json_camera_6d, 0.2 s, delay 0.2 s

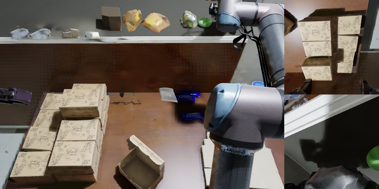R 381 -349 987, 29 9 95, -90 -31 30, 74. L -348 19 581, 4 22 98, -100 -1 4, 87. Camera 862, -1 -68 -74
{"right": {"position": [0.381, -0.349, 0.987], "rotation": [-0.326, 0.945, 0.008, -0.900, -0.313, 0.302], "gripper": 0.074}, "left": {"position": [-0.348, 0.019, 0.581], "rotation": [-0.016, 0.976, -0.217, -0.999, -0.008, 0.038], "gripper": 0.087}}

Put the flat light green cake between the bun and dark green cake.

{"right": {"position": [0.372, -0.349, 0.963], "rotation": [-0.326, 0.946, 0.007, -0.901, -0.312, 0.301], "gripper": 0.074}, "left": {"position": [-0.348, 0.019, 0.581], "rotation": [-0.016, 0.976, -0.217, -0.999, -0.008, 0.038], "gripper": 0.088}}
